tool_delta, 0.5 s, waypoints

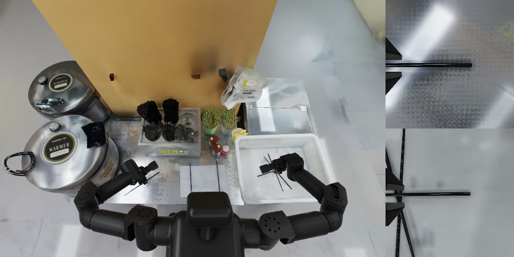R 510 1301 341, 8 100 3, -28 -1 96, 16. L -341 1347 281, 1 100 0, 57 0 -82, 16. Camera 1380, -1 90 44, 100 2 0

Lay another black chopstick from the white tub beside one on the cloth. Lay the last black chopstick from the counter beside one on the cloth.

R499498531501500500501 L500499500500500500501
